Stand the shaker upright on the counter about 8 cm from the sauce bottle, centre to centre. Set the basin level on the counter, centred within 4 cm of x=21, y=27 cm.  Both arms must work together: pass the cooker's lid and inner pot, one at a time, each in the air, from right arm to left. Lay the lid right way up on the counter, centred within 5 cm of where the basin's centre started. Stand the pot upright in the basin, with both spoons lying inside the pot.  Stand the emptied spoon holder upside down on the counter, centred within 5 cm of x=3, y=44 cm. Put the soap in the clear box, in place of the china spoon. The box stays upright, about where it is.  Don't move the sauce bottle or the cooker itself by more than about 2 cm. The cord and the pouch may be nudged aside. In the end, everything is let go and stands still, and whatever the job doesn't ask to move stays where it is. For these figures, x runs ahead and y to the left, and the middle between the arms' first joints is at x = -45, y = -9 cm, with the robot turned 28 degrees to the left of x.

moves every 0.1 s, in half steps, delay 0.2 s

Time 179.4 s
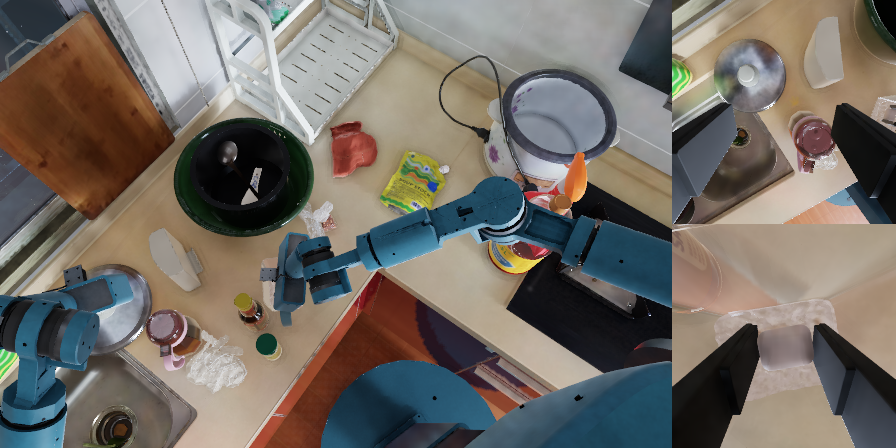C568 R471759321471596504506497600034e563660324 L403698299488594532593500536063e408674218

R500500500500500500514
R500500500500500500509
hold
hold
hold
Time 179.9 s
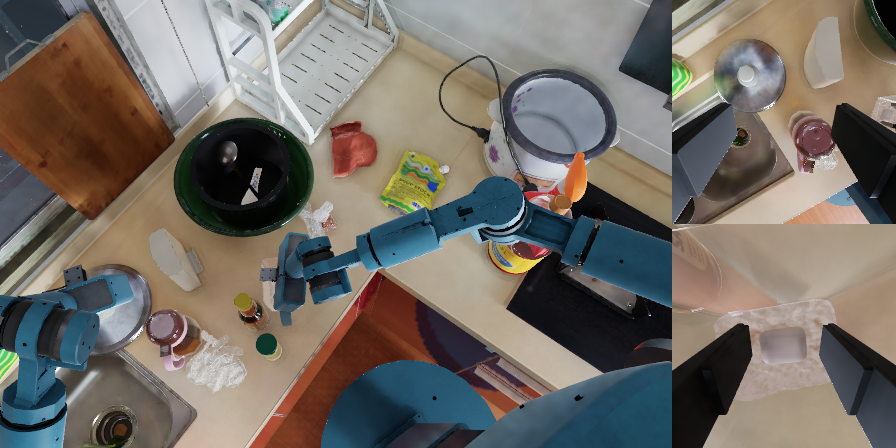C568 R471759321471596504506497600043e563660324 L403698299488594532593500536063e408674218

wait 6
R501498503502498501500e504500508
R503492507505494503500e514500522
R504484508507492507500e525502538
R503470507508488513500e536502551
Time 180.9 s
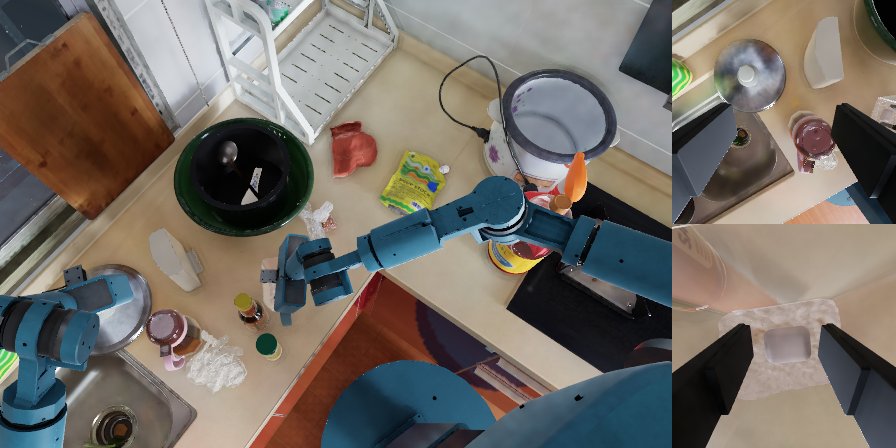C568 R472758321470595505504496600043e565660327 L403698299488594532593500536063e408674218

R498454503509486518500e545500559
R493440500509486523500e547500558
R491428496508486527500e549500557
R493426493507488526500e546498550
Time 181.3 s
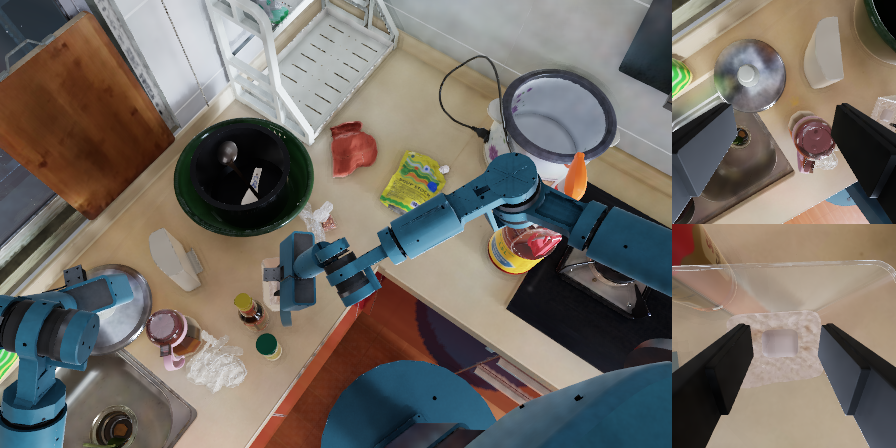C568 R471749321456590508495489599043e573660336 L403698299488594532593500536063e408674218

R496436492503490521500e538498537
R497458493501494513500e522500522
R500484500e507500507
hold
